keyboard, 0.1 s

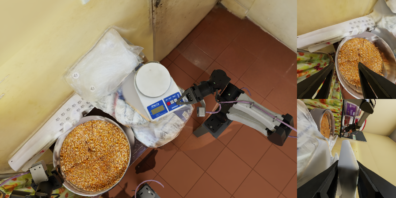R 107 994 234, -90 3 -44, 5 -99 -16, 34. L -422 1064 -38, -12 77 63, 93 -14 35, 54. Camera 1303, -2 97 24, 100 2 0

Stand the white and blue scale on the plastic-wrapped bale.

R> r1 x34 L> x1
